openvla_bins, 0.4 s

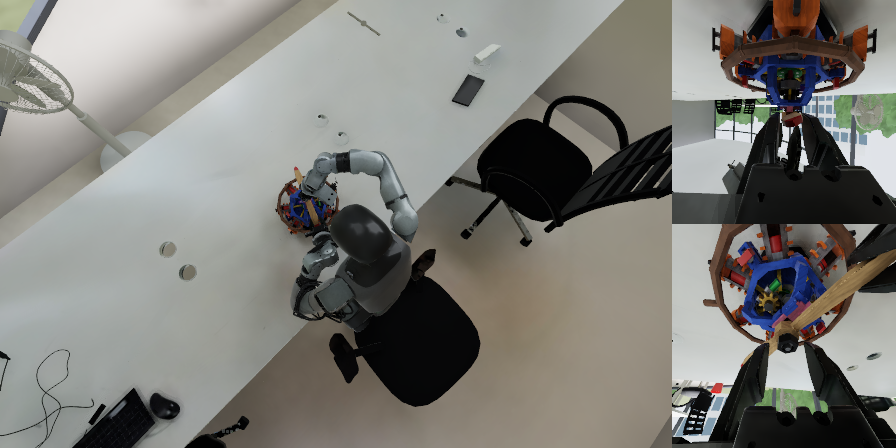R -101 -103 1149, -23 18 96, -47 84 -27, 38. L -71 -13 1150, -29 -62 73, -94 32 -10, 22. Camera 1235, -1 -30 -95

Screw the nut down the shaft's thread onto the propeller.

128 128 128 127 111 74 119 128 128 128 128 128 128 0
